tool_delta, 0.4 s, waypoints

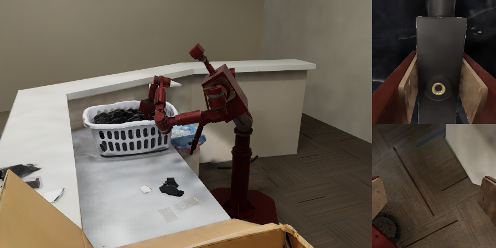R 51 1199 2591, -30 95 6, 16 -1 99, 74. L -257 704 2038, -25 95 20, 64 0 77, 25. Base. Camera 933, 0 34 94, 100 0 0

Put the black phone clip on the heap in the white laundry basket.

L499500504500500500475
